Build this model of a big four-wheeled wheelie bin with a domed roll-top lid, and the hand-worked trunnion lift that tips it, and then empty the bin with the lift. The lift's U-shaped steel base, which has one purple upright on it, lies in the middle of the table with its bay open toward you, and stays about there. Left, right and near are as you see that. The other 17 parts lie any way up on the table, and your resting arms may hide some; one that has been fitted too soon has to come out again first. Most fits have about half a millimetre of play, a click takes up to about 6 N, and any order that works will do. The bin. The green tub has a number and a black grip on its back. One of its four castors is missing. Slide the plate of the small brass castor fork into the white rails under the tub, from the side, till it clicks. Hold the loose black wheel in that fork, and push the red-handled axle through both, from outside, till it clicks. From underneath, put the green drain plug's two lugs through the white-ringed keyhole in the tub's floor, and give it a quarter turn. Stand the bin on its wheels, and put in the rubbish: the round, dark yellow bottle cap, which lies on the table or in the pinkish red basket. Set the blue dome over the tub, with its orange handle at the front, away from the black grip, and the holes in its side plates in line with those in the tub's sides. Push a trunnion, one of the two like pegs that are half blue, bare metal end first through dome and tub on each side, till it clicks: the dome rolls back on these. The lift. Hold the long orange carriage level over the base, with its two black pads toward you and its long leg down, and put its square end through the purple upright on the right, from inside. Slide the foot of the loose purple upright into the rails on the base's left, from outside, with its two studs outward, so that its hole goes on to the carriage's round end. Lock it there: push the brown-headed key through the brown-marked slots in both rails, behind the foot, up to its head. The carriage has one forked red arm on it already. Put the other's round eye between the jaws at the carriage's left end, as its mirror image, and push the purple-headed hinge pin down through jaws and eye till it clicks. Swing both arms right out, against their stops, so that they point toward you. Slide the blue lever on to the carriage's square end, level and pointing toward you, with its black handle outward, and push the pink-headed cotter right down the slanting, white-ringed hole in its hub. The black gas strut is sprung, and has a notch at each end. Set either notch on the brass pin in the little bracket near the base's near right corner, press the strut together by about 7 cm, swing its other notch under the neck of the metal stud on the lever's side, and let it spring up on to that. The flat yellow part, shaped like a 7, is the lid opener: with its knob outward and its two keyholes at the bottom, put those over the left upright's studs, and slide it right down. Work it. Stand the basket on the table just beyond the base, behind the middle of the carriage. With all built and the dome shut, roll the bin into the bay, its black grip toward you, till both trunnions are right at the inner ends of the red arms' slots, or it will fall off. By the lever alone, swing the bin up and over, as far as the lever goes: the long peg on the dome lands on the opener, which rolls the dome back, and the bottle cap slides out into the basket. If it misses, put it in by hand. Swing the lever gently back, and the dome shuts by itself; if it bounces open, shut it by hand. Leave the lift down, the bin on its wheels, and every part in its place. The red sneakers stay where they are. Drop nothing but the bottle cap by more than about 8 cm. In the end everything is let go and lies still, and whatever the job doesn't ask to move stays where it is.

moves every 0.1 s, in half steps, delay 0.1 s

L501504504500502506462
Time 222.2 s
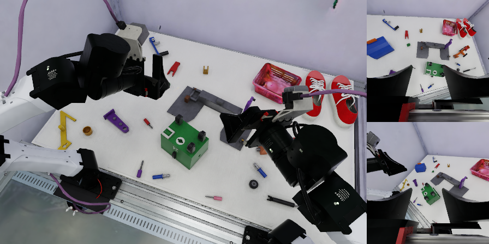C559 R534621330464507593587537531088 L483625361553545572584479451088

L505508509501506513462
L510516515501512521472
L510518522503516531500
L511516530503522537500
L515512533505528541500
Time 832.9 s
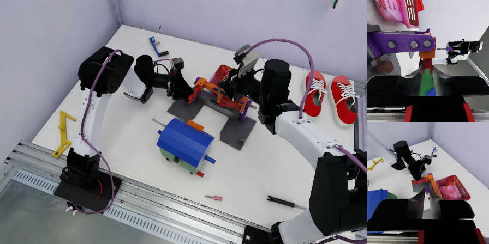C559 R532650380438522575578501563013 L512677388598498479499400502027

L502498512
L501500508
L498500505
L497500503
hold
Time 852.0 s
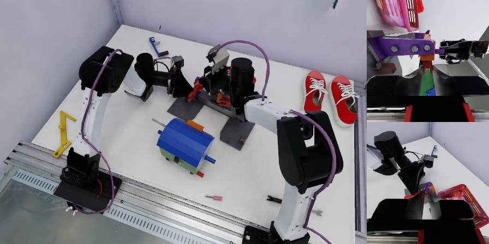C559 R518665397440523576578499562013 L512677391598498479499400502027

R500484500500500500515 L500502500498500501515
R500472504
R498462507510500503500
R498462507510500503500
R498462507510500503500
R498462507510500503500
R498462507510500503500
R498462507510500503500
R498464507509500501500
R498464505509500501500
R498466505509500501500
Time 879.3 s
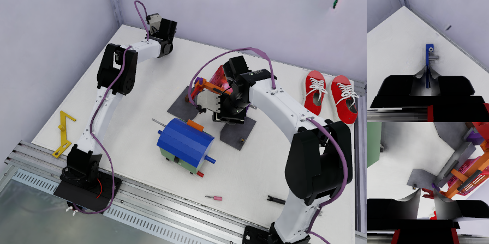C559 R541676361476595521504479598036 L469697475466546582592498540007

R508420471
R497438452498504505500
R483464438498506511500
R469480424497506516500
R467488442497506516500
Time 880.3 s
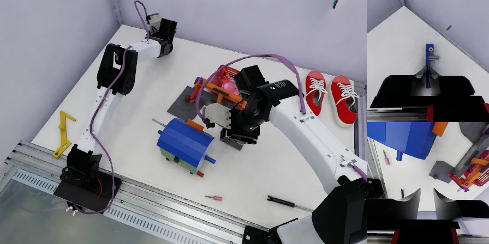C559 R543665335472595516510486599036 L469697475466546582592498540007

R451514450499504526505
R452526435495504527500
R454516458500502523500
R452516465501502525500
R453528466501502525500
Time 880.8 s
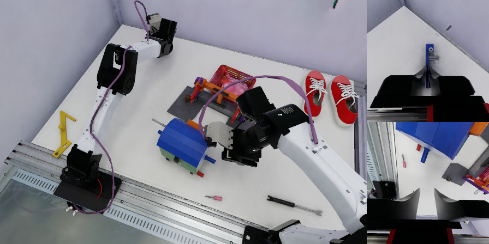C559 R541667321466593514514490599041 L469697475466546582592498540007

R454546451497502527500
R455532466498500524500
R454528470501500525500
R454532470501500525500
R459538466498500524500
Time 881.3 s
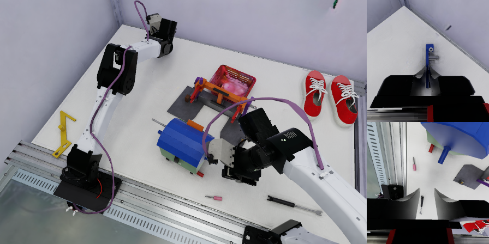C559 R540676309459590511517495598041 L469697475466546582592498540007

R461536464498500524500
R459528477500500523500
R461528481500498523500
R457524488500498522500
R457520499501498519500
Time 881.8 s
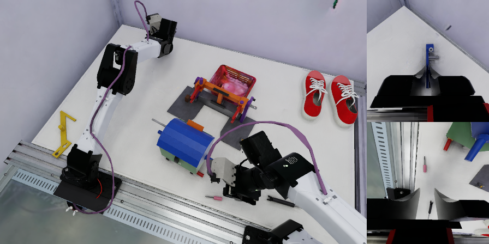C559 R540684299454588509519500598041 L469697475466546582592498540007

R455516504502498516500
R458512507502498516500
R457510512504498516500
R457508516504498516500
R455508517503496514500
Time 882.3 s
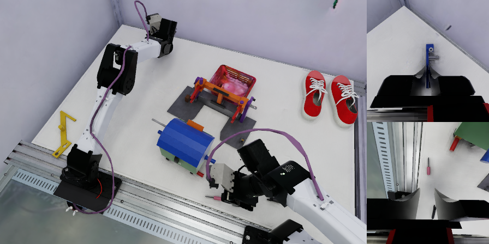C559 R538688297452587509520501598041 L469697475466546582592498540007

R458504518503496514500
R460504517502496512500
R463504516502496512500
R464504513502496512500
R466502513502496510500
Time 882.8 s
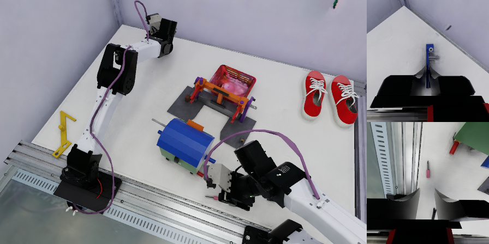C559 R536690298451587509520501598041 L469697475466546582592498540007

R468500512502496510500
R468498512502496510500
R469496514502496510500
R469496514502496510500
R470496511502496510500
R471496513504496509500
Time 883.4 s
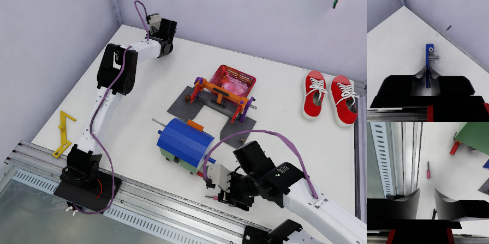C559 R536690298451587509520501598041 L469697475466546582592498540007

R469496514504496511500
R469496514504496511500
R471496513504496511500
R470496511504496509500
R470496511504496509500
R471496513504496509500
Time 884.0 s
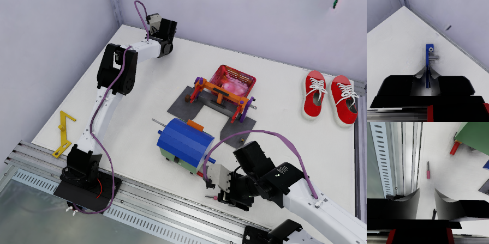C559 R536690298451587509519501598041 L469697475466546582592498540007

R471496513504496509500
R472496515504496509500
R472494515504496509500
R472494515504496509500
R472496515504496509500
R472494515504496509500
R472494515504496509500
R472494515504496509500
R472494515504496509500
R472496515504496509500
R473494514504498509500
R479492512504498509500
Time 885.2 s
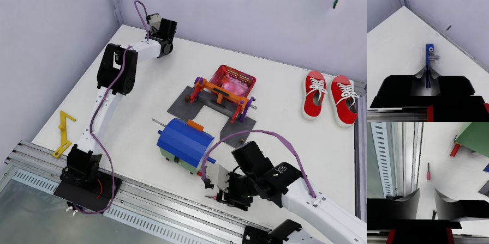C559 R535691298451587508518501598041 L469697475466546582592498540007

R482492509504498509500
R484492508503498507500
R484492508503498507500
R486494508502498506500
R486494508502498506500
R484496508502498506495
R481498507502498506495
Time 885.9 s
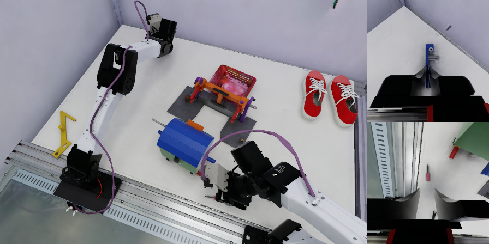C559 R534691299450586509518501598040 L469697475466546582592498540007

R479502508502498506500
R478506509
R478512509
R477518507501502504500
R477520507
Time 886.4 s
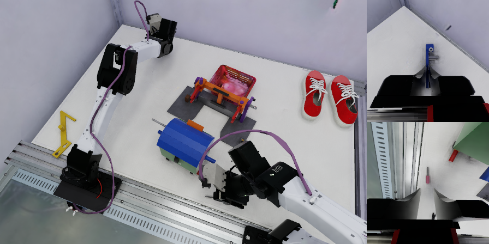C559 R532692299449586508518501598037 L469697475466546582592498540007

R478520509
R483514513
R486514514
R486514514
R485516512
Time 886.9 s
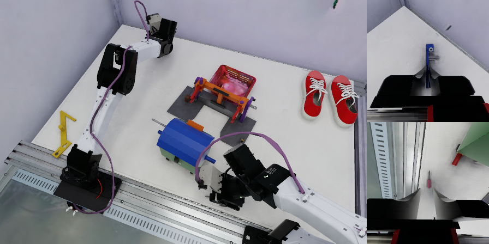C559 R530695299448585508518502598037 L469697475466546582592498540007

R487516511
R488514513
R490510512
R490508512
R492508512
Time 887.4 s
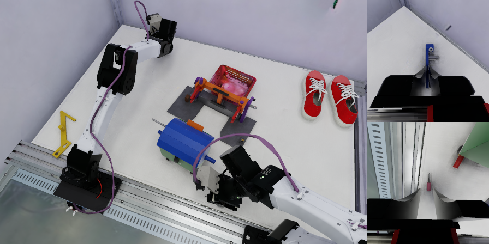C559 R528697299448585508518502598037 L469697475466546582592498540007

R493506511
R495506508
R497504508
R497504508
R497504508
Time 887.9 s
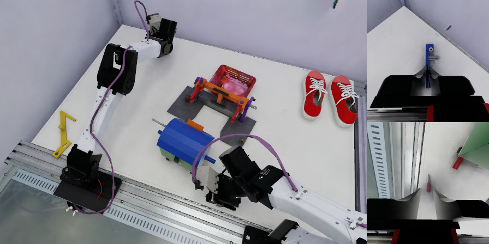C559 R528697299448585508518502598037 L469697475466546582592498540007

R497504508
R497504508
R497504508
R497504508
R498504507
R500502504
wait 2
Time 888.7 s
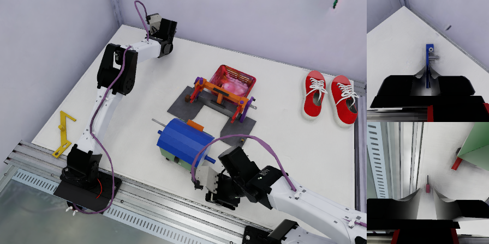C559 R528698300448585509519501598037 L469697475466546582592498540007

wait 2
R498502501
R498504501
R496506501
R498506501
R498504501
hold
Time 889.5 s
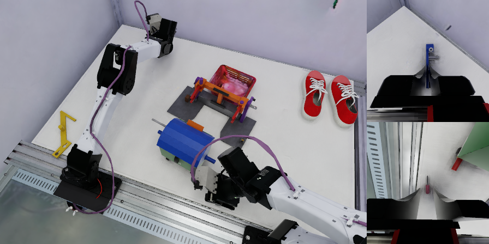C559 R527698300448585510519500598037 L469697475466546582592498540007

R498502501499500498464
R498502501499500498464
R500502500499500498477
R500500500500500500491
R500500500500500500491
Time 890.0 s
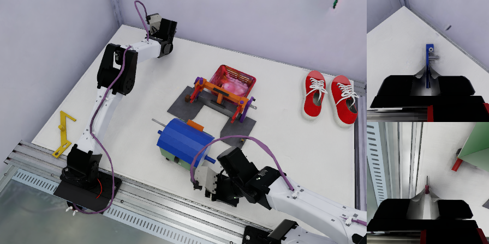C559 R527699300448585510519500598010 L469697475466546582592498540007

R500500500499500498491
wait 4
R507484497
R513466495
R521440494494508500491
R525416499493516503491
R525406503487528505491
R526412496478536504491
R527420486471542502491
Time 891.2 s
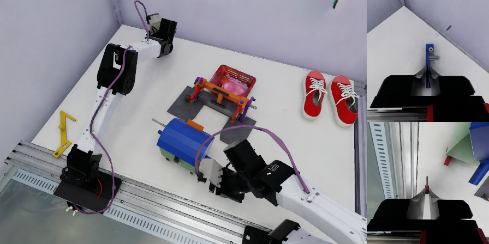C559 R530686302449585514529502596010 L469697475466546582592498540007

R528420479467546504491
R526418473466548506491
R528414472467550508491
R527416469468550510491
R526416467468548510491
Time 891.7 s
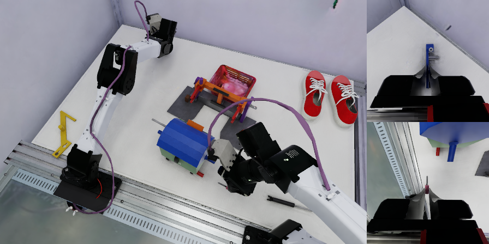C559 R535673301453587515555516582010 L469697475466546582592498540007

R519430482468548512491 L500482500
R513440501468548512491 L500464500
R508454521468548512491 L517442489500504500494
R505462535470546511491 L533420479500506500494
R501470525479534512491 L533418479500506500494
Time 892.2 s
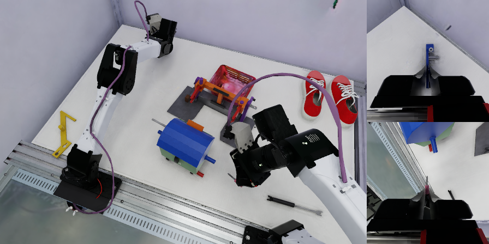C559 R539664305455588515576529558010 L469697475466547581592498540007

R501470525483530513491 L548404469502510499494
R501468525486528514491 L563392463506512498494
R502468533484530515491 L572382458507514495494
R506470538484532515491 L573380451507514495494
R508472538484532515491 L569388446507514495494
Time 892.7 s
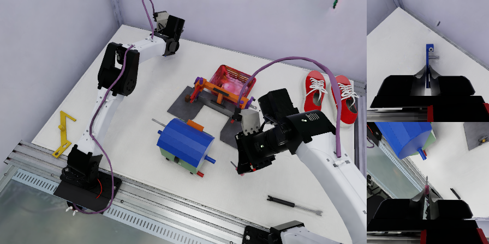C559 R540661312456588516585536539010 L480688469472548583595500532007

R509470540486532514491 L563400442506514498494
R510470539486532514491 L558410437504514499494
R511472541486532514491 L558412437504514499494
R515474539484532515491 L559412437504514499494
R517474540484532515491 L564416437505514496494
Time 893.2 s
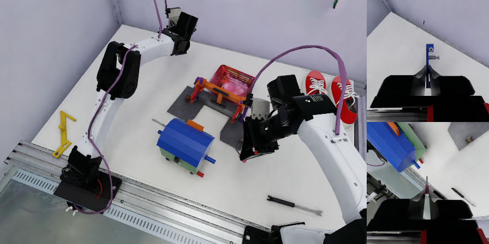C559 R543660320456588517589540521010 L492679459480548586597500523007

R519476540485532516491 L568422436505514496494
R519476540487532516491 L568432436503514497494
R511476524490524514491 L546442453503508497494
R512476525490524514491 L544444451503508497494
R515476528490526514491 L543438449505508496494
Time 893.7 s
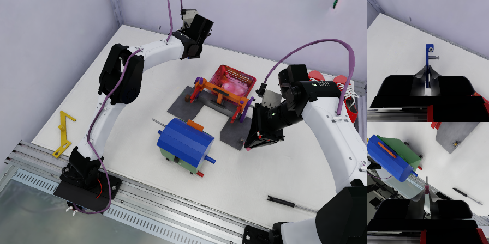C559 R547659329456588518589545499010 L507675448490549587599501511007

R525478538489530515491 L555430441507510495494
R519480527490524512491 L542430452506506493494
R520482524490524514491 L546430446506508493494
R521480526490524514491 L543432443506508493494
R528478534489528517491 L549428437506508493494
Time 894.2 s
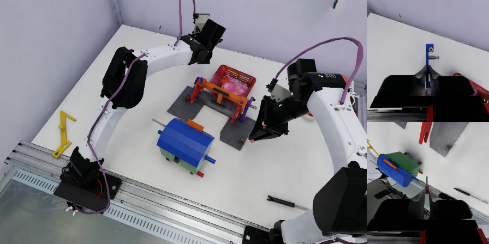C559 R552659335456588520586547483010 L517673439497549587600501502007

R523480528492524514491 L533430451508504493494
R524484525490524514491 L536430443508506493494
R524482525490524514491 L537430441508506493494
R532482535489530517491 L539430434506508493494
R527484526492524514491 L528434449506504493494
